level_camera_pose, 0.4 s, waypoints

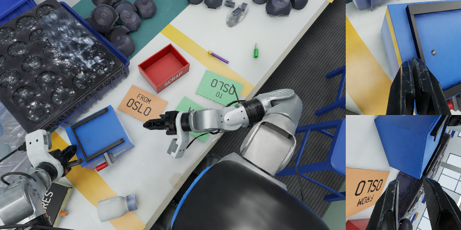R -66 589 159, -89 46 5, -46 -87 -18, 24. L -268 590 93, 11 79 60, 92 -32 25, 0. Camera 690, 0 95 31, 100 0 0
R484647290411546505454413482024 L433647273511579560592468525000

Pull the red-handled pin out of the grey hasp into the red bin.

R484649284424565493447432449024 L434650272512581557591468527000
